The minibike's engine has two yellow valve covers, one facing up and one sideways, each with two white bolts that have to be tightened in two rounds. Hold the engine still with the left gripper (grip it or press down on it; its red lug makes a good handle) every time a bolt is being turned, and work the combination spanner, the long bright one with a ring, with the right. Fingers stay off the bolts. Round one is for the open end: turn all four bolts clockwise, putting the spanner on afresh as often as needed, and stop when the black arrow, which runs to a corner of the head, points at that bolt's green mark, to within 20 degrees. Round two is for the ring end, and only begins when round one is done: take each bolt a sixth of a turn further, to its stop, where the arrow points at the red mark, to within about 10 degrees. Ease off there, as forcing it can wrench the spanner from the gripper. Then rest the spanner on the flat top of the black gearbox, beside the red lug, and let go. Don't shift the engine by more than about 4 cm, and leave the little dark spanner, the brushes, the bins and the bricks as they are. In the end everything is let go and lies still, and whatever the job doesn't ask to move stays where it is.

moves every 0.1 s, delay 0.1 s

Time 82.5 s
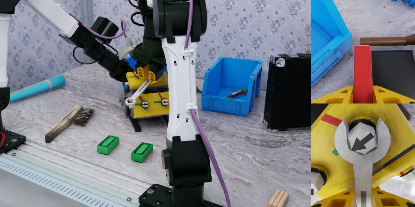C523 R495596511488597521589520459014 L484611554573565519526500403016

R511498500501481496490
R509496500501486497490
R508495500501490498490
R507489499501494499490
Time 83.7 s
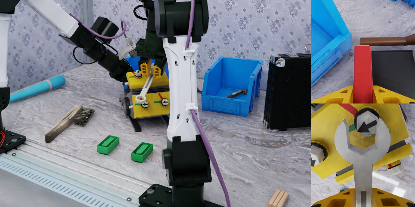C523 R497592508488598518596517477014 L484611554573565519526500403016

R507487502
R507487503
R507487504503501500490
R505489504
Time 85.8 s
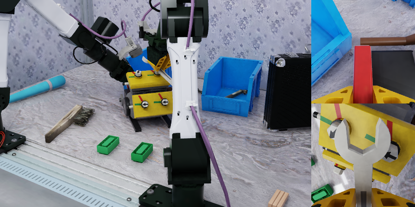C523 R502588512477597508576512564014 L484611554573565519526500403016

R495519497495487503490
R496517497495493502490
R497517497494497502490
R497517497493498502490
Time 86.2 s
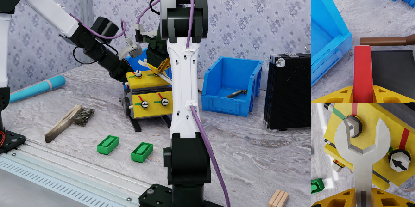C523 R501589512476597507565511575014 L484611554573565519526500403016

R497517497493499502490
R497517497493500502490
R498515497494500502490
R499510497495500501490
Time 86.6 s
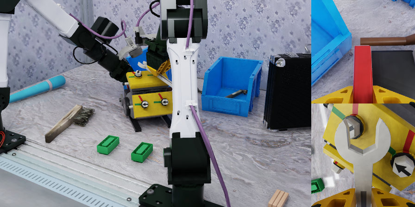C523 R500592512475597504564514575014 L484611554573565519526500403016

R499505497497500501490
R500503497
R500501498
R500501498
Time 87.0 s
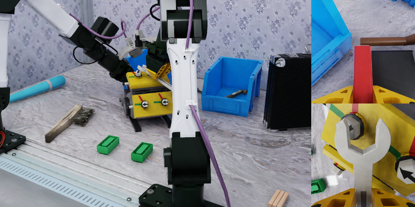C523 R500594512474597501564516575014 L484611554573565519526500403016

R500501498
hold
hold
hold
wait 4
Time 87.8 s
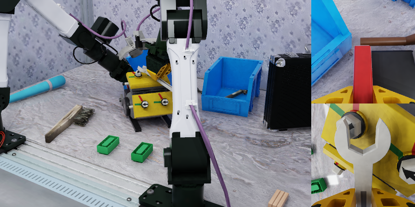C523 R500594511474597500564517575014 L484611554573565519526500403016

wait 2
R497502499499499500490
R494505498498498500490
R492507496497498500490
R491509495496497500490
R490509494496497500490
R488508494497497500490
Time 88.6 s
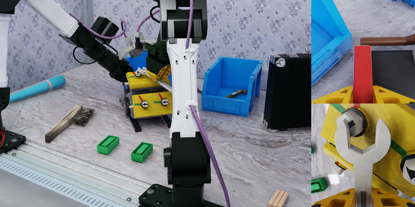C523 R500595511474597499564518575014 L484611554573565519526500403016

R486508493497496500490
R486506494497496500490
R486506493498495499490
R485506492498495499490
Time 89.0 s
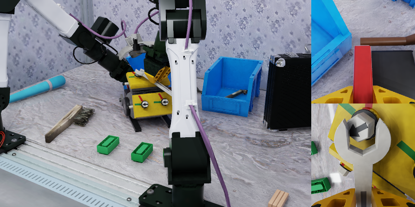C523 R498596509473596497563520575014 L484611554573565519526500403016

R488504493500498497490
R490503494502499496490
R492501496506503493490
R494500497509505490490
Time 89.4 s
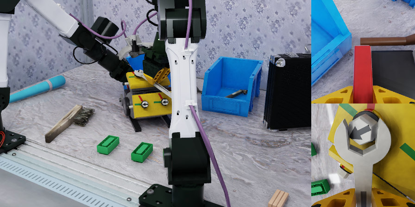C523 R498597509474597499564518575014 L484611554573565519526500403016

R495500499511506487490
R497500500512507485490
R498500501512506484490
R498499502512506484490
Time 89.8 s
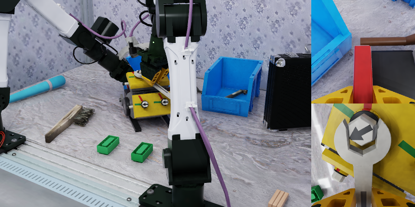C523 R498597509484598511570503572014 L484611554573565519526500403016

R498498503510505487490
R497498503508503490490
R497497504506502493490
R496497505504501495490
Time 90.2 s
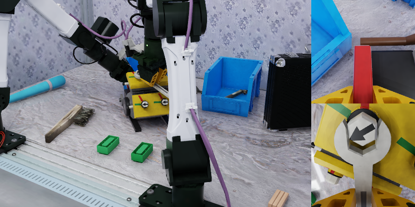C523 R498597509496598518572491569014 L484611554573565519526500403016

R496497505504500496490
R496497505504500497490
R496497505504500497490
R496497505504500497490
R496497505504500497490
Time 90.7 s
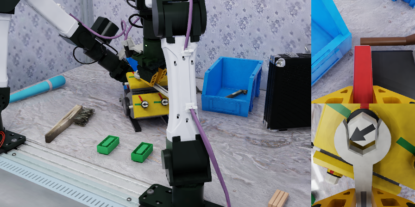C523 R498597509497598518572489568014 L484611554573565519526500403016

R496497504503500498490
R496498503
R496498503
R497498503
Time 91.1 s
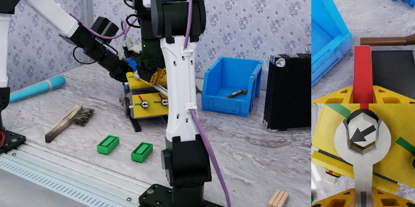C523 R498597509501598519572486568014 L484611554573565519526500403016

R497499503
R497498503
R497498503
R497499502
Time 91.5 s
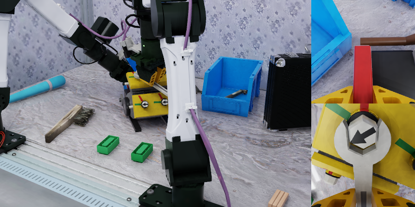C523 R497597509501598520572486567014 L484611554573565519526500403016

hold
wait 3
R497499500500503502490
R494499500499507503490
R489500498498518507490
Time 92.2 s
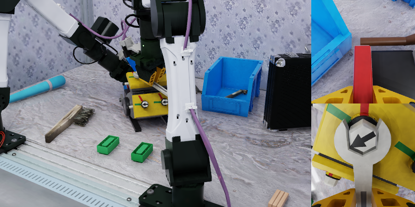C523 R497597510500598521573486567014 L484611554573565519526500403016

R485500496497527510490
R482500494495535513490
R479500493495541515490
R476499495494546517490
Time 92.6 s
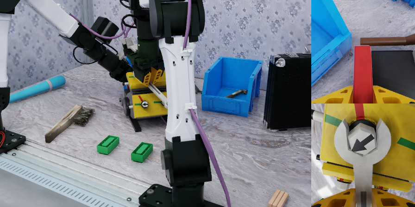C523 R494597508499598519587492549014 L484611554573565519526500403016

R474499496494549518490
R473498499494551519490
R473497502494551519490
R474495505495550519490
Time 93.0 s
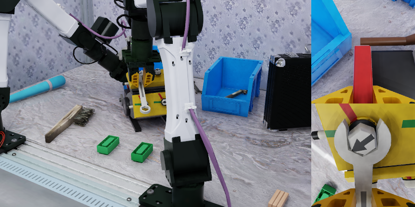C523 R488597506493598517599505510014 L484611554573565519526500403016

R475495507495549519490
R478494508496543517490
R482494508496537515490
R486495507496529512490
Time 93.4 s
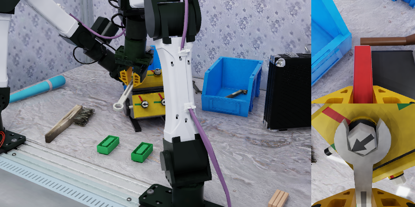C523 R483597507488598518594518470014 L484611554573565519526500403016

R489495507497522510490
R495496505498514506490
R500497504499507504490
R504498502500497500490
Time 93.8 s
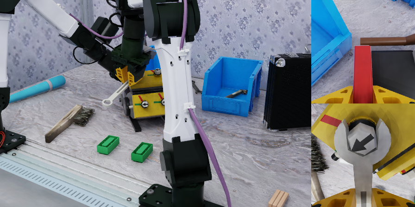C523 R481596507485597519587522456014 L484611554573565519526500403016

R508499500501490498490
R510500499501485496490
R511500498502481495490
R510498499502485496490
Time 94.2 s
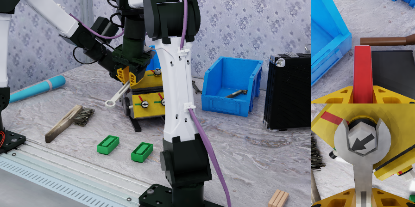C523 R481596507486597518591520463014 L484611554573565519526500403016

R508497500502489497490
R507491499502494498490
R507486498502496499490
R507481496502497499490
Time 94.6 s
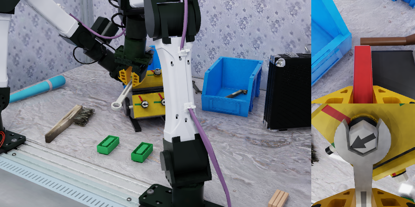C523 R483596506487598516594518471014 L484611554573565519526500403016

R507475495
R506473497
R506473498503500500490
R506477498503500500490
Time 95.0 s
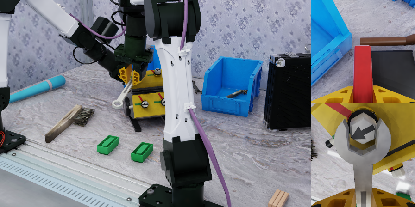C523 R483595505487598514595517473014 L484611554573565519526500403016

R506479500504501500490
R507482500504501499490
R509484500504501499490
R509484500504501499490
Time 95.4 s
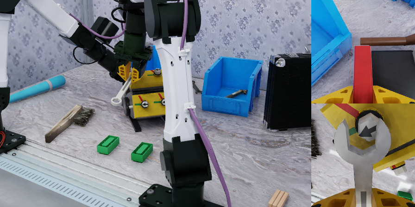C523 R482593505485598515595518474014 L484611554573565519526500403016

R509484500504501498490
R509486500503502498490
R508491500502502498490
R507498500
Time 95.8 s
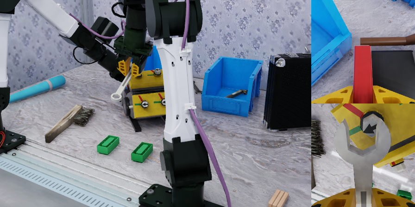C523 R482589505484597518595520475014 L484611554573565519526500403016

R505503500
R504504501
R504503501
R503503501
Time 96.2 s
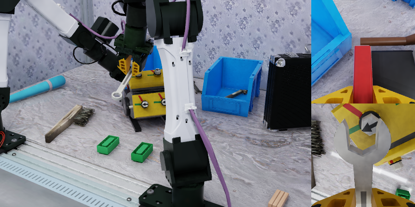C523 R483588504485597518595520475014 L484611554573565519526500403016

R502503501
R502503501
R501503500
R501503500
R500503500
R500503500
R500503500
R500503500
R500503500
R500503499
R499499497500498500490
R497496496501496499490
R496491494508487496490
R495487494516479493490
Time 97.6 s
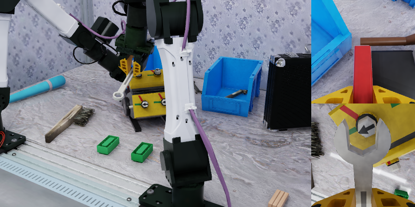C523 R484588504486597519595518476014 L484611554573565519526500403016

R494485494528466487490
R489481502539456483490
R485480511546450478490
R484479520549449475490
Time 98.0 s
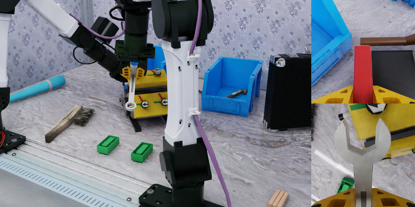C523 R484589497490595531599508508014 L484611554573565519526500403016

R483480531545457476490
R482480538541465479490
R483480545532478487490
R485481545524487493490
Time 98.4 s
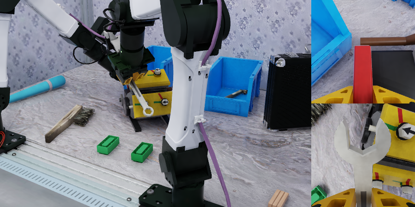C523 R482591499491583555586479547014 L484611554573565519526500403016

R486481539518493498490
R487487532513496500490
R488486525511497501490
R489482522511498502490
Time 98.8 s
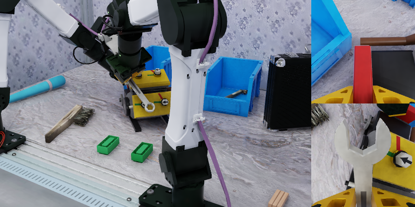C523 R480591505490579561580470552014 L484611554573565519526500403016

R490480520511499502490
R490481519510499503490
R490482518510499503490
R490482518510499503490
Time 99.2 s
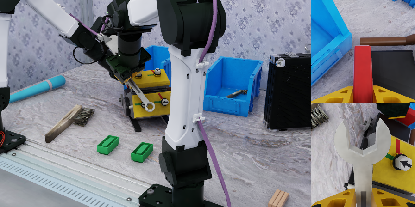C523 R480591506490578562579469552014 L484611554573565519526500403016

R491482517509499503490
R493484514508500502490
R495488510506500502490
R498495505503500501490
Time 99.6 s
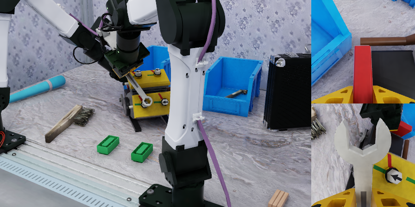C523 R479587510489574567580467550014 L484611554573565519526500403016

R499499501
hold
R500502499
hold
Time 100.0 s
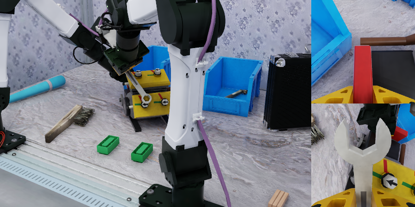C523 R478586511488572568580466549014 L484611554573565519526500403016

R500502499
hold
R496504499499499500490
R493507499498498499490
R492512499497498499490
R493515500496498498490
R495516500496499498490
R496517501496499498490
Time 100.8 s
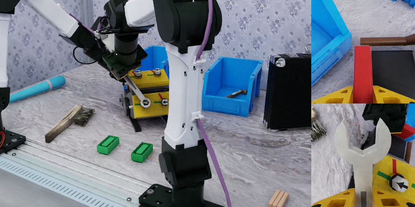C523 R477591511489575566579467551014 L484611554573565519526500403016

R497509498499499500490
R499506495502499501490
R500501490507499503490
R501497487512499505490
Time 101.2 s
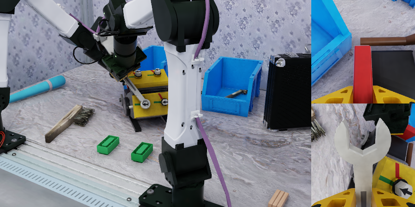C523 R477592512489574566579466551014 L484611554573565519526500403016

R502494486515499506490
R502493487516499506490
R501495489514499505490
R500495490512499504490
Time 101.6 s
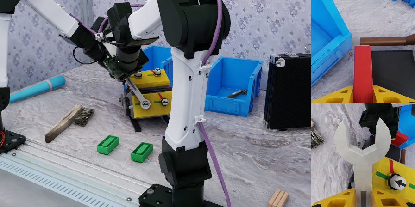C523 R478590510485563577580462546014 L484611554573565519526500403016

R499497493508499503490
R499498494505500502490
R499498495503499502490
R499498495503499502490
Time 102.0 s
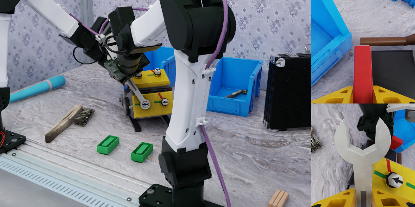C523 R478589509485557580581460544014 L484611554573565519526500403016

R499499495503499502490
R499498495503499502490
R499499496
R498500496
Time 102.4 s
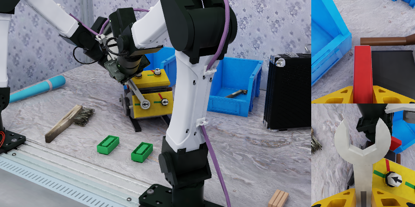C523 R478589508484555582581460543014 L484611554573565519526500403016

R498500497
R499500497
R499500498
R499500498
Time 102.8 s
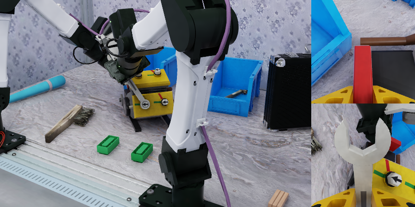C523 R478588508484554582581460543014 L484611554573565519526500403016

R499501498
R499501498
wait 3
R504499501499502504490
R508497502499504507490
R517495505497507517490
R524492507496511526490
R530492508495513535490
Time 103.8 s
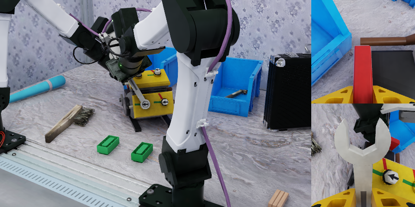C523 R480587508482554583585466540014 L484611554573565519526500403016

R535494509494516540490
R538498509492518544490
R540503509490519546490
R540509508488519546490
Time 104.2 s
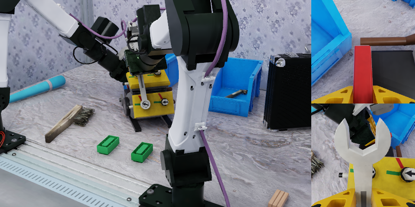C523 R490585510475550583596501529014 L484611554573565519526500403016

R539513507487518546490
R535518505487517545490
R533521505487516543490
R526521504488513537490
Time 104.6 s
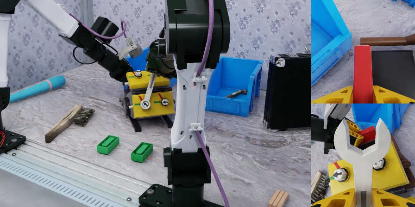C523 R501588512470546583590542509014 L484611554573565519526500403016

R520520503490511532490
R514516503492508524490
R509514502494505519490
R502509503496502511490
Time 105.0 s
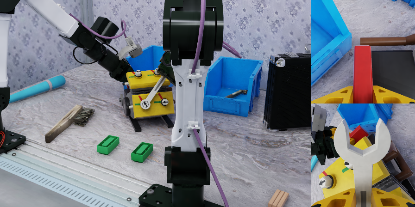C523 R507591512468545584578563496014 L484611554573565519526500403016

R496505503498499505490
R491501503499497498490
R488497503501495491490
R485495503502493487490
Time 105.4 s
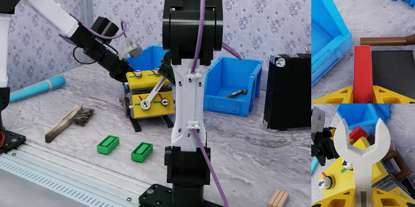C523 R508591512469544584577563495014 L484611554573565519526500403016

R483493502503491484490
R489494500501493488490
R495496498499495493490
R499496493498497497490
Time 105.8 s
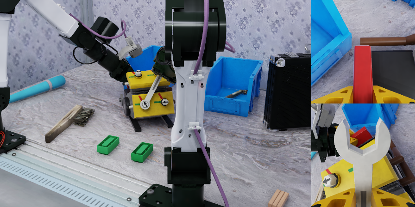C523 R504589512471544585585552502014 L484611554573565519526500403016

R501495489498497498490
R503495485498498499490
R504495484498498500490
R505499486497498500490
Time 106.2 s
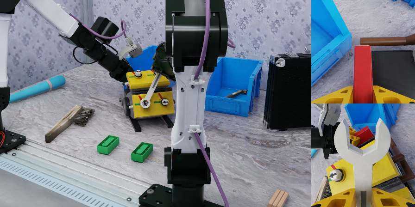C523 R504586509470544585586551504014 L484611554573565519526500403016

R504505487496498500490
R505511491495499499490
R507512494495500499490
R507511497496500499490
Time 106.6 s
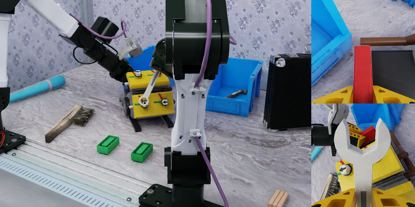C523 R503584506468544584586551506014 L484611554573565519526500403016

R507509498497500499490
R507508498497500499490
R507508498497500499490
R506508498
